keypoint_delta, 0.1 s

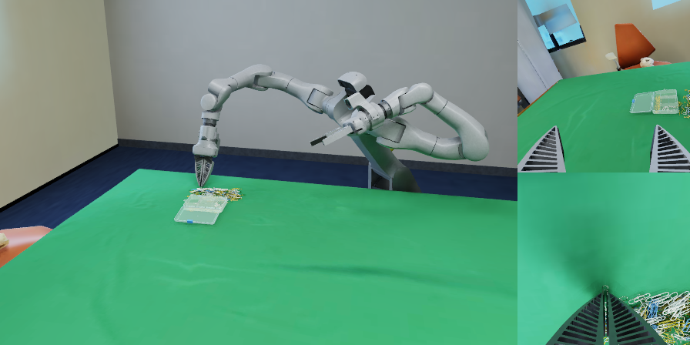R -237 737 1890, -13 93 -36, 94 0 -34, 2. L 203 465 1569, -88 36 -31, -20 31 93, 119. Camera 754, 0 34 94, 100 0 0

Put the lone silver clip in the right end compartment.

R502499502505500501497500504 L500500500501499496499501504
